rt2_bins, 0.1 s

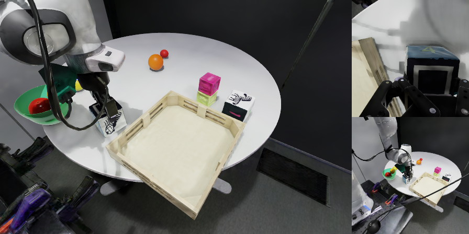R 458 -35 51, 0 0 -100, 28 96 0, 72. Camera 249 -425 444, 58 37 -72, 55 -84 1

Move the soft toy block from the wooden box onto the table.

0 128 128 128 128 128 128 0
